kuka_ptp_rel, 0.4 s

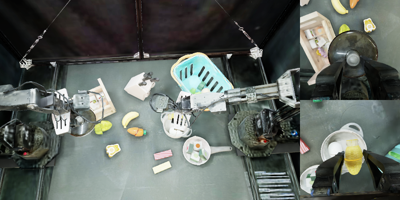R joints -8 -5 35 -9 47 13, 70 -133 89, 16 20 -97, 96 -26 10, 37. L joints 7 -35 37 1 71 -2, 33 238 207, 5 -30 -95, -99 -14 -1, 26. Camera -252 -10 973, 42 -2 -91, -5 -100 0

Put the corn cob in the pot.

R: PTP_REL {A1 0.21, A2 0.91, A3 0.30, A4 -0.97, A5 -0.94, A6 1.29}
R: GRIP(30.5)
L: GRIP(20.9)
